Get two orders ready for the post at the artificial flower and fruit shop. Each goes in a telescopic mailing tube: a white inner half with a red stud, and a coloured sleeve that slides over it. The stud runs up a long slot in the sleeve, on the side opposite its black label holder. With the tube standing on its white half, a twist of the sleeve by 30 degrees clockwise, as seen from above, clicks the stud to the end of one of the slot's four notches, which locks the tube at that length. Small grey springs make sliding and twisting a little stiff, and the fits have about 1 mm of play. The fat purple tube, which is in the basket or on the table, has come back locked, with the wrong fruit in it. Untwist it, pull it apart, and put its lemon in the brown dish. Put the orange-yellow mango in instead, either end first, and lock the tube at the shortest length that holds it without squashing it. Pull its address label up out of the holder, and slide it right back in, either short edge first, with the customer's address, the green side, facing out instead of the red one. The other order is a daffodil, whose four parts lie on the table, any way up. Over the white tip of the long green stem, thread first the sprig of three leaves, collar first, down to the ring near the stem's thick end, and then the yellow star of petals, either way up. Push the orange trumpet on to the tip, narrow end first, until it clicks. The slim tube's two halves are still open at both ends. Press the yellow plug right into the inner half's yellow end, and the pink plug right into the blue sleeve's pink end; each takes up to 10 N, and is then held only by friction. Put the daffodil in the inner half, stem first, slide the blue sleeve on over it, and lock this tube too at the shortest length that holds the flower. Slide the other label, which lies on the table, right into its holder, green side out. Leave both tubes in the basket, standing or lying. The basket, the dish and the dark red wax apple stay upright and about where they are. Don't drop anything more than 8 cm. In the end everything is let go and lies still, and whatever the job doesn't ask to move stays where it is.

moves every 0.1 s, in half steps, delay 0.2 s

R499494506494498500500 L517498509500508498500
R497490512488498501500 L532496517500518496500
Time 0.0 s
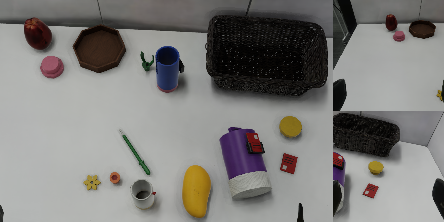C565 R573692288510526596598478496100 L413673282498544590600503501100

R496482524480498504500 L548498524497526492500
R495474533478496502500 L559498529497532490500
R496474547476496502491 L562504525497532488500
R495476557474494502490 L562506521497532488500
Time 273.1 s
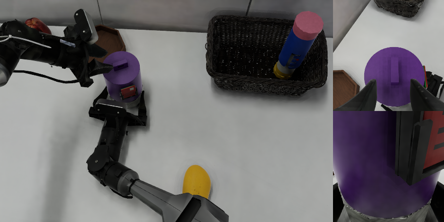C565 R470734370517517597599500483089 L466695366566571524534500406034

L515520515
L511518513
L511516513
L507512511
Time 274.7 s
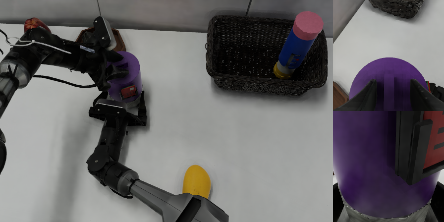C565 R470734370517517597599500483089 L472702368567570525534501406018

L500500498500500500491
L500500496498500500491
L500500496500500500491
hold
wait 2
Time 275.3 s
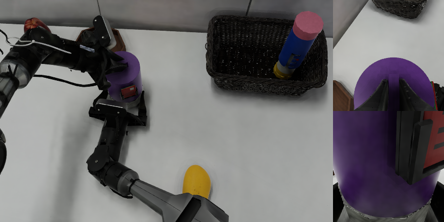C565 R470734370517517597599500483089 L472702369566570526535502406010

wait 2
R500506498 L500500500498496500491
R500512498498500500490 L500500500498490500491
R502518498496500498490 L500500500498486500491
R502516498 L502502500498488500491
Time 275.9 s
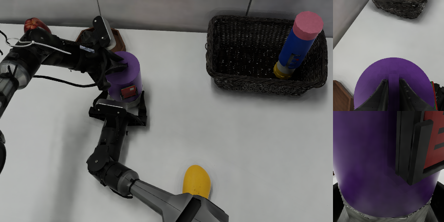C565 R470734370517517597599500483089 L472702369566570527536502407010

R502516498 L500500502498480500491
R502516498 L500500502498472498491
R502514498 L500502502498466498491
R502514498 L500502502498464498491
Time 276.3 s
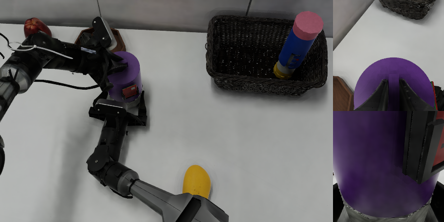C565 R470734370517517597599500483089 L472702369563570534545502411010

R502514498 L500502502498464498491
R502514498 L500502502498466500491
R502512498 L500502500498468500491
R502512498 L502502500498470500491
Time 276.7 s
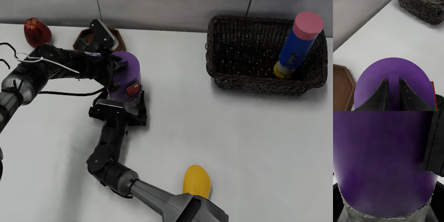C565 R470734370517517597599500483089 L471702370555570546562502422010

R502512498 L500502500498474500491
R502510498 L500502500498476500491
R502510498 L500500498500482500491
R502510498 L502500498500484500491
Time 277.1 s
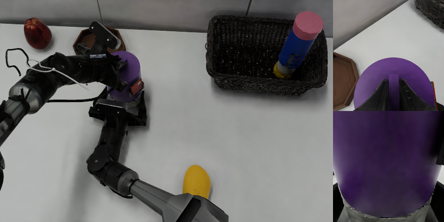C565 R470734370517517597598500483089 L471702370547570553574502433010

R502510498 L502500498500490500491
R502510498
R502508498
R502508498
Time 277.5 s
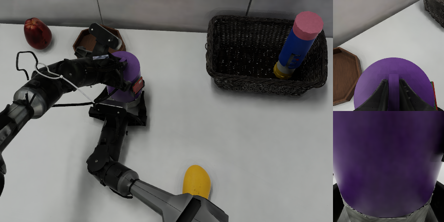C565 R470734370517517597598500483089 L471702370543570557578502438010

R502508498
R502508498
R502508498
R500508498
